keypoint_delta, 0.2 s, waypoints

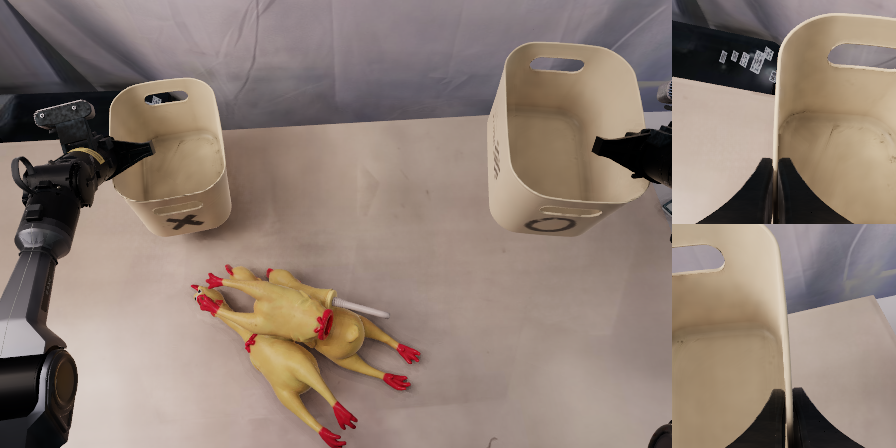R 398 572 403, 3 66 75, 99 9 -12, 3. L -367 708 485, -11 68 72, 97 -7 22, 3. Camera 905, 0 90 44, 100 0 0

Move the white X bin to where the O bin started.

R500498498505498501496498502 L497513502497502496506502498
